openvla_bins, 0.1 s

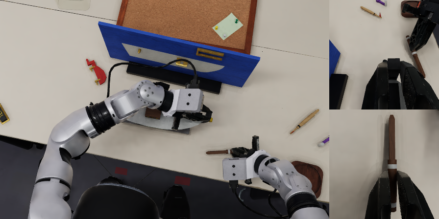R 183 113 913, -42 -15 90, -10 -97 -21, 9. L 103 13 848, 86 28 42, -19 95 -24, 13. Camera 940, 0 -26 -96

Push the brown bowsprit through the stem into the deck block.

134 119 128 152 131 135 0 128 128 128 128 128 128 0
